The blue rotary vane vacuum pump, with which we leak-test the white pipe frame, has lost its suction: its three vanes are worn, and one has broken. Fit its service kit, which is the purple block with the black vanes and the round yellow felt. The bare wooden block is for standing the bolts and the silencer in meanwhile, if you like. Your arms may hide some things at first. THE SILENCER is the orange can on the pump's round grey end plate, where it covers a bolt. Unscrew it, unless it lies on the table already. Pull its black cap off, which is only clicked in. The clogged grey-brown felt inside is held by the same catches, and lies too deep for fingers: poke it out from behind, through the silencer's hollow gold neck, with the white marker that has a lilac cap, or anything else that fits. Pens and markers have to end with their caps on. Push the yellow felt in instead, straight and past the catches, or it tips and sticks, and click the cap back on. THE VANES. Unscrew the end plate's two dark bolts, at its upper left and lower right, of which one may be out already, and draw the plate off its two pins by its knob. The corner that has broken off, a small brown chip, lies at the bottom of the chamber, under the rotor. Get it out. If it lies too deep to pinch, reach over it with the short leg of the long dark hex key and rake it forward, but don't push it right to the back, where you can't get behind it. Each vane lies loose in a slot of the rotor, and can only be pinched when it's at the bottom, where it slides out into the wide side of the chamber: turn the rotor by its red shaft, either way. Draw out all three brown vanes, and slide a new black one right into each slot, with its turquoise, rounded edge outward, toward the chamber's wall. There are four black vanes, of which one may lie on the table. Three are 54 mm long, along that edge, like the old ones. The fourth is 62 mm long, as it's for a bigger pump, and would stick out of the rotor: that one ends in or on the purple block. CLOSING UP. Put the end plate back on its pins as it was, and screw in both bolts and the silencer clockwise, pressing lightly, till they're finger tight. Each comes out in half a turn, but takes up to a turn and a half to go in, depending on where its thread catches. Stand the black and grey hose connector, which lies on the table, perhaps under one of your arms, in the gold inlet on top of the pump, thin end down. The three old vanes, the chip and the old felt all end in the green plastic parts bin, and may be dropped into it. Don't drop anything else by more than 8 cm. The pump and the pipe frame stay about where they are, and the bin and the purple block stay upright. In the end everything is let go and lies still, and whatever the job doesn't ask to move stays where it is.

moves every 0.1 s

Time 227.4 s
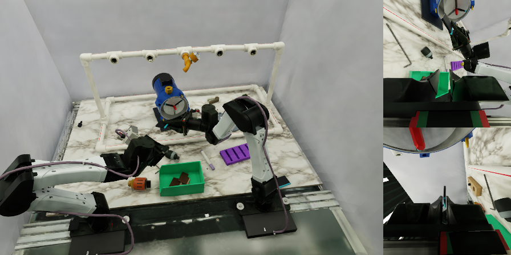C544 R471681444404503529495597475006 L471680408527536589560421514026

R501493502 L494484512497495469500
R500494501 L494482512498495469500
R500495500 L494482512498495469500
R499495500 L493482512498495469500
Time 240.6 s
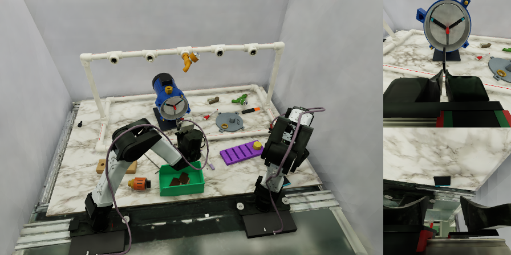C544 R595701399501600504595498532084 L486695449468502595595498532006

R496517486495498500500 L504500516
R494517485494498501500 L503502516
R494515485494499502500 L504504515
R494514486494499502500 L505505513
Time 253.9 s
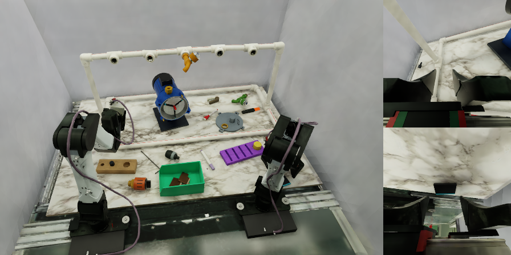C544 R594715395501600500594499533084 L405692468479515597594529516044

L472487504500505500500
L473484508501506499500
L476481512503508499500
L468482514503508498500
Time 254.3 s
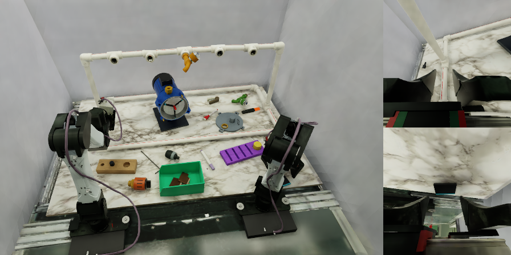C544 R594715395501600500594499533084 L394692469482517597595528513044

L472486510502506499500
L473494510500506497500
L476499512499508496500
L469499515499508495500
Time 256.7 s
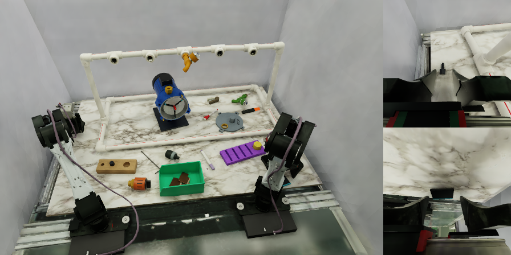C544 R595718397502600502594497533084 L355711483503521598600499497044

R495514492497500502500 L497493505505500502500
R495512492497500502500 L497492504504500501500
R495511492497500502500 L497490504504500501500
R495510492497500502500 L497488504504500501500
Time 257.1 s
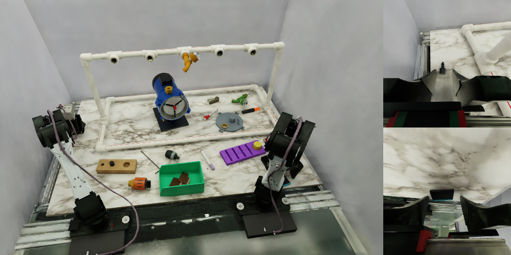C544 R595719397502600502594497533084 L355713483503520598600500497044

R494510492497500502500 L497487504504500501500
R494509492497500502500 L497487504504500501500
R495508493497500502500 L497487504504500501500
R497504496 L497488504504500501500
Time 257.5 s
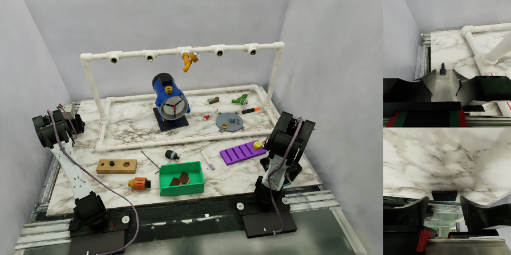C544 R594721395501600500594499533084 L355712483503519598600500497044

R499502499 L498490503503500501500
L498494501
L499497500
L500498500
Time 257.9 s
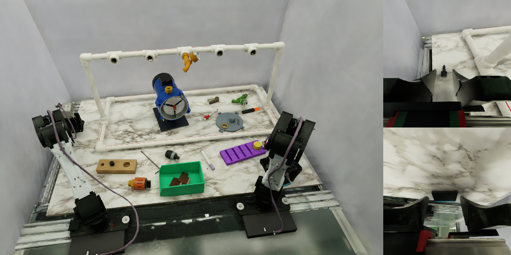C544 R594721395501600500594499533084 L354710484502517599600501498044

hold
hold
hold
R500501499500500500460
R500501499500500500460
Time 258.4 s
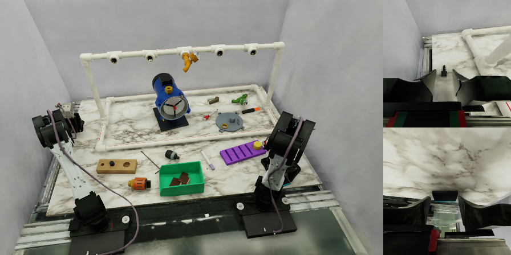C544 R594721395500600500594500533073 L354710484502517599600501498044

R500501500500500500460
R500501500500500500460
R500501500500500500460
R500501500500500500460
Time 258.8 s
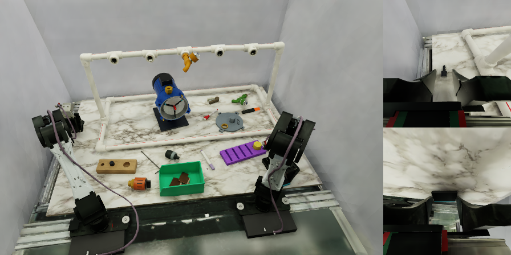C544 R594721395500600500594500534062 L354710484502517599600501498044

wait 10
L499502500
L498505500500498500500
L498508500
L497511500500497500500
L496513500500496500500
L495514500500495500500
L496515499500496500500
L496516498499496499500
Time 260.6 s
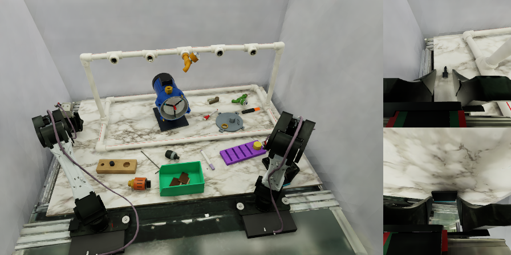C544 R594721395500600500594500534062 L353709484501515599600502499044

L497518498499497498500
L497519498498497498500
L498519498498497498500
L498518497498497498500
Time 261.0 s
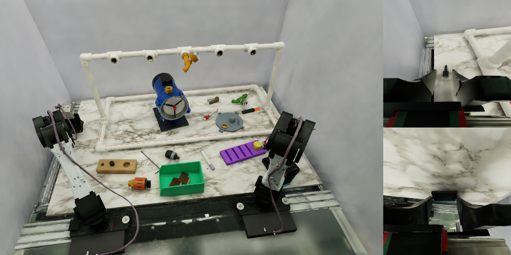C544 R594721395500600500594500534062 L353712484499516599600501501044

L499510498
L500503499
hold
L502501499
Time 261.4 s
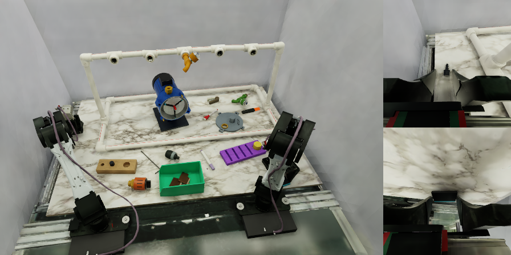C544 R594721395500600500594500534062 L352713484497516599600501502044

L502502499
L502502498
L502503498
L502503498
L502502499
hold
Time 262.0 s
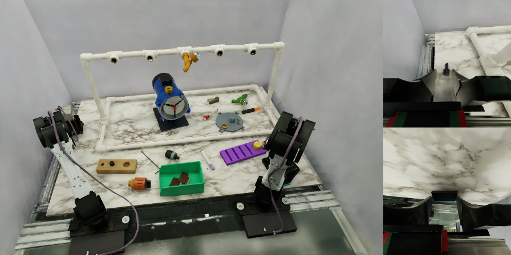C544 R594721395500600500594500534062 L352713484497516599600501503044

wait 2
R500486500
R500471500
R494460506
R489450514
R485453516
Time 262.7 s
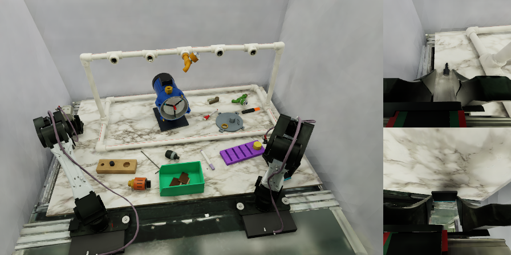C544 R593713399502600502593498536062 L352714484497516599600501503044

R475467516
R469478517497503502490
R465485521498504501490
R466487526498505501490
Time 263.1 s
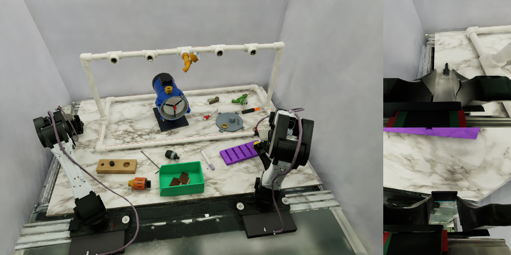C544 R584708405501600501592499540062 L352714484497516599600501503044

R467488529499506500490
R468487531500507500490
R467487532501507500490
R467487532501507500490
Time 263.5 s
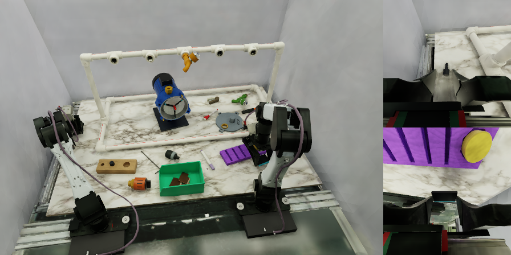C544 R573708415500600499592500540062 L352714484497516599600501503044

R467487532501506500490
R467487533501506500490
R467487533501505500490
R468487532501505500490
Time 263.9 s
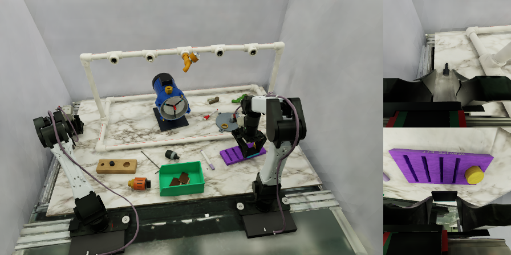C544 R563707426500600500592500539062 L352714484497516599600501503044

R478488521501505500490
R483497515500505500490
R487503510500504500490
R486507513500503500490
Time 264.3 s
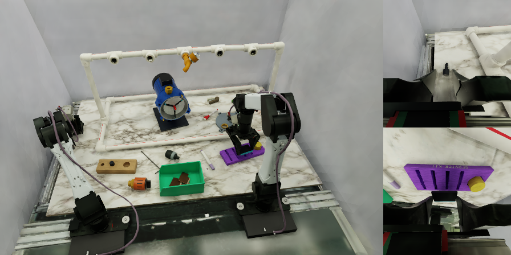C544 R558709429501600498593500537062 L352714484498516599600500502044

R487505514
R490502515503502500490 L500503500
R494500514504502501490 L500506500
R496500512504502501490 L500509500
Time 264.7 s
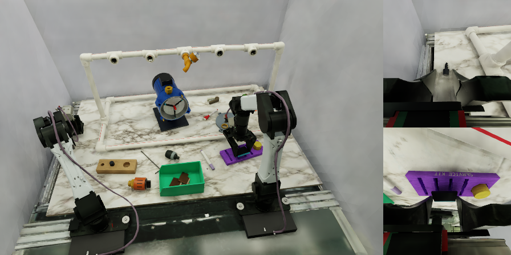C544 R556713430501600497593501537062 L352714484498516599600500502044

R497501510504502501490 L500511500
R497502508503502500490 L500513500
R498504505 L500514501
R499506502 L499513501
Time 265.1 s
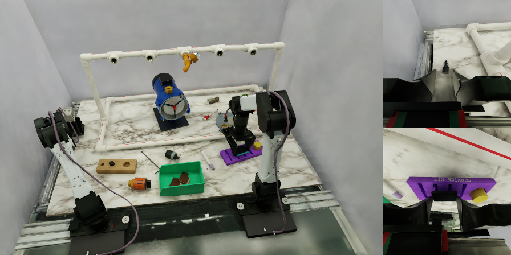C544 R555715433500600500593500537062 L353717483498518598600499502044

R499503500 L499508502
L498504502
R499497501 L498504502
R499496500 L499504502
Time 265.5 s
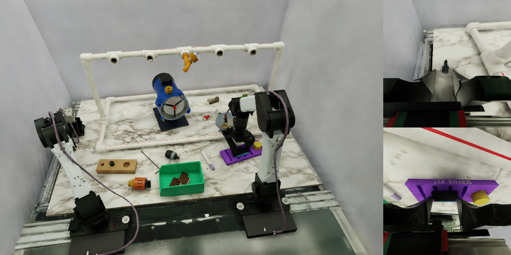C544 R555716433500600500593500536062 L353717483498517598600500502044

R499496500 L499504502
R499496499 L498504502
R500496500 L499504501
R501496500 L499504501
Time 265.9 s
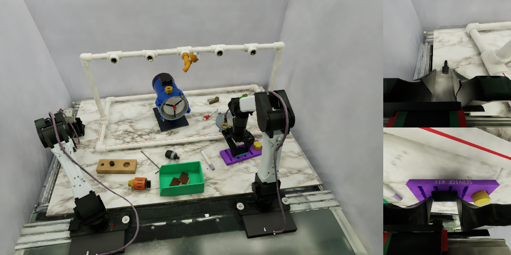C544 R555716433500600500593500536062 L353717483498516599600501502044

R501497501 L499504501
R501497502 L499504500
R501497502 L499504500
R500497502 L499504500
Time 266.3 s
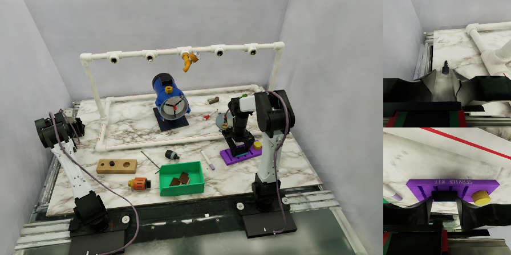C544 R555716433500600500594500535062 L353717484498515599600501502044

R500497502 L499504500
R500497502 L499504500
R500497503 L499504499
R500498502 L500504499
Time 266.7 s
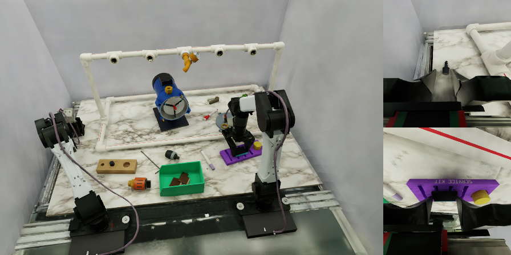C544 R555716433500600500594500535062 L352717484498515599600501502044

R500498501 L500504498
L500504498
L500504498
L500504499
L500504499
L500503499
L500503499
R500501501 L501503499
R500504501 L501503499
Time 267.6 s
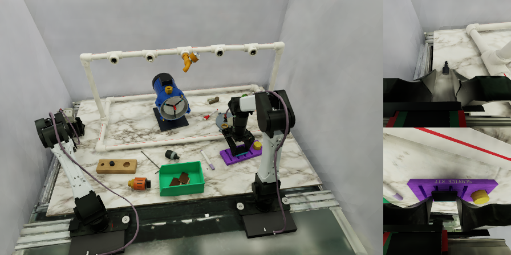C544 R555716433500600500594500535062 L352717484498515599600501502044

R500504500 L501503499
R500504500 L500503499
R500504500500500500519 L501503499
R501504499500500500519 L501503499
R501504499500500500519 L500503499
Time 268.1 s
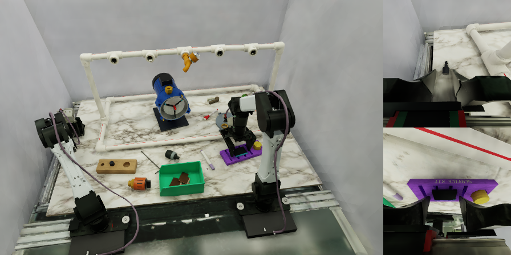C544 R555716433500600500594500535078 L352717484498515599600501502044

R501504498 L501503499
R500504498 L500503499
R500504498 L501503499
R501503498 L501503499
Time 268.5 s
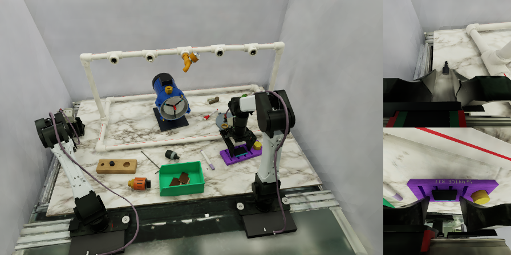C544 R555716433500600500594500535080 L352717484498515599600501502044

R501502499 L501503499
L501503499
L501503499
L501503499
L501503499
L500503499
R500486499 L500503499
R500471500 L501503499
R500468500 L501503499
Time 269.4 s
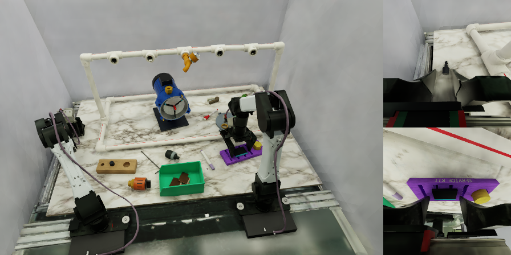C544 R555714433500600500594500535080 L352717484498515599600501502044

R499461510501508501500 L500503499
R499461515501515502500 L500503499
R499470519500522503500 L501503499
R501480520499527503500 L501503499
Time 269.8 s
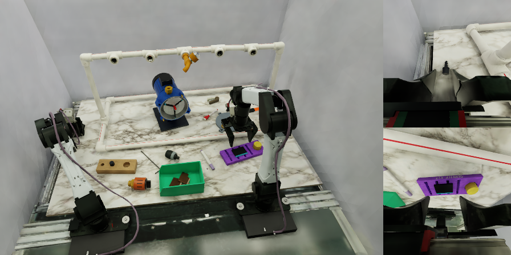C544 R555704439499600506597500525080 L352717484498515599600501502044

R501490518497529503500 L501503499
R498496518496530504500 L501503499
R496497520496530505500 L501503499
R496495522497530505500 L501503499
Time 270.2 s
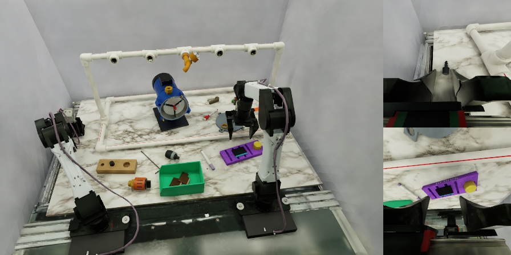C544 R555702444499600506600501502080 L352717484498515599600501502044

R496494524498531505468 L501503499
R496495524498531505468 L500503499
R496495523498531505477 L500503499
R497495523498531506500 L501503499
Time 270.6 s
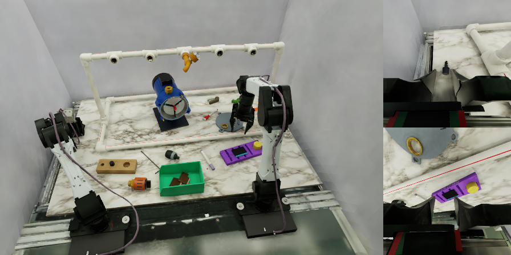C544 R555700452497600508596505472049 L352717484498515599600501502044

R497496524499531506500 L500503499
R497496524499531506500 L500503499
R497496525499531505500 L501503499
R496496526498531505500 L501503499
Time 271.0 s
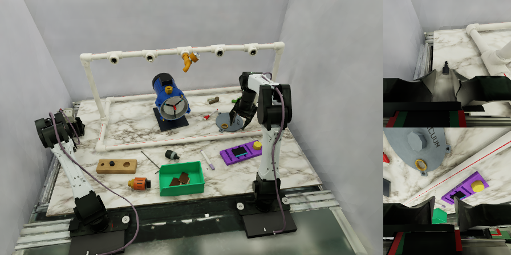C544 R555698459496599511584509447049 L352717484498515599600501502044

R497496526498531505500 L501503499
R498496526498532506500 L500503499
R499497524498532506500 L501503499
R499496525498532506500 L501503499
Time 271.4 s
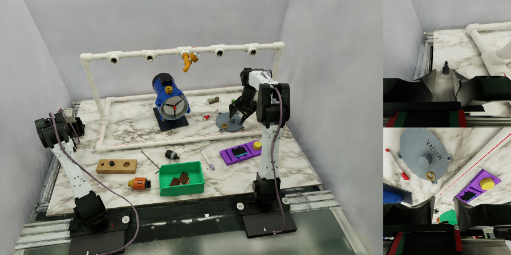C544 R554697466496599513569513429049 L352717484498515599600501502044

R499497525499532505500 L501503499
R498497526499531505500 L501503499
R499497525498531505500 L501503499498500500460
R500497526498532505500 L501503499498500500460
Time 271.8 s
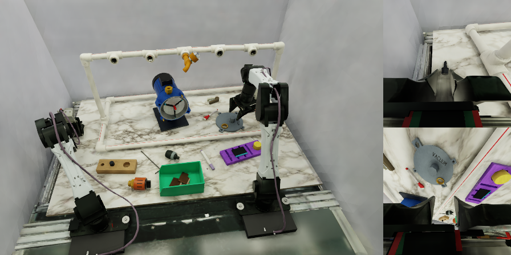C544 R554694474496599517543517411049 L353717484499515599600501501024

R501498526498532505500 L499503498499500500469
R502499525498532505500 L497502497499499500484
R503499525498532505500 L497502497499499500484
R503499525498532504500 L498502498499499500484
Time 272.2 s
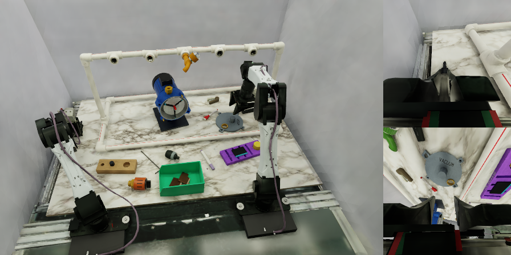C544 R553693482496598519517520403049 L353717484499515599600501501017

R504511521495529503500 L498502498
R505521517492525501500 L498502498
R504526511490519500500 L497502498
R504527505490513499500 L497502498
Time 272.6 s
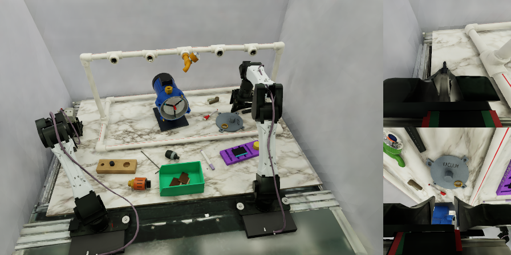C544 R553697488497599516496516401049 L353717484499515599600501501017

R503523500491508499500 L497502497
R503518499493505499500 L498502498
R503515499494504498500 L498502498
R502515500494503498500 L498502498
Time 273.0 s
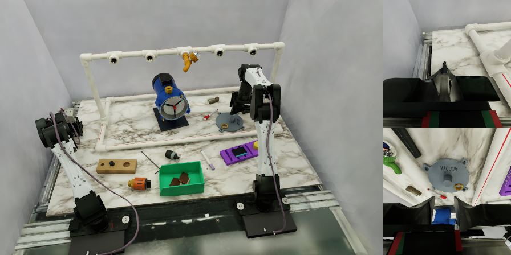C544 R553701488498599512492512401049 L353717484499515599600501501017

R502515499494502498500 L497502497
R503515499494502499500 L497502497
R503515498494502499500 L497502498
R502513498495502499500 L498502498
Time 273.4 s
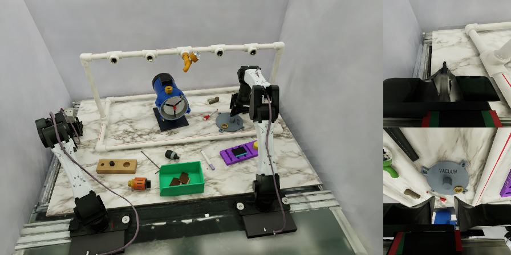C544 R554704488499600509491509401049 L353717484499515599600501501017

R501510498496501499500 L498502498
R501507498496501499500 L498502498
R502506498496501499500 L498502498
R502506498496501499500 L498502498
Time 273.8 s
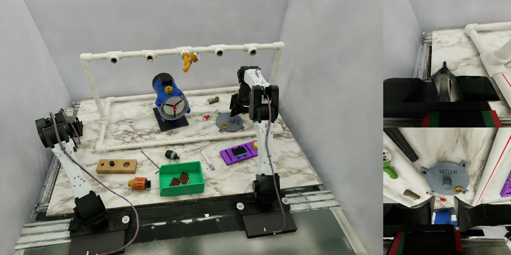C544 R554705489499600508491508401049 L353717484499515599600501501017

R502507498496501499500 L497502498
R502507497497501499500 L497502498
R501504497 L497502498
R501501498 L498502498
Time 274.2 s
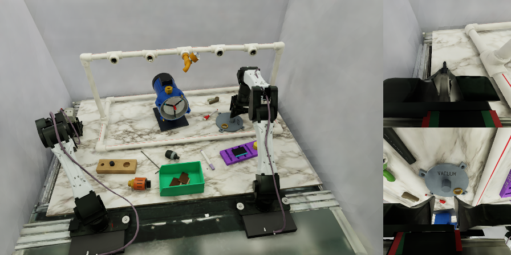C544 R554706488499600505490505401049 L353717484499515599600501501017

L498502498
L498502498
L497502497
R500507498498501500500 L497488497
R501514497496501500500 L498474497
R501514497496501500500 L498475497
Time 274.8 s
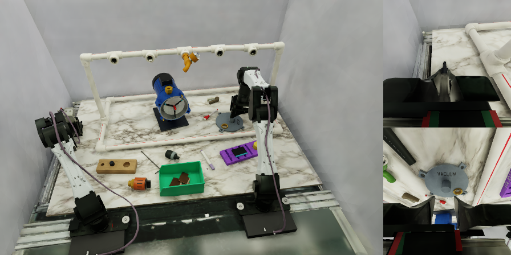C544 R554707488500600505489504401049 L353717484499518598600500501017

R501517497496500500500 L499465498
R500515498497500500500 L498456499503500502490
R500512499 L498449500505500503490
R500512499 L497444501507501504490
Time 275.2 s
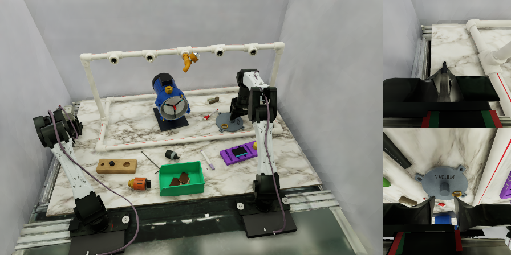C544 R554710487500600502489502401049 L354717483499525597600495502017

R501513499498500500500 L497441504510501506490
R501513500 L497441505511501507490
R500510502 L497445506512501507490
R500511503 L496448506512501508490
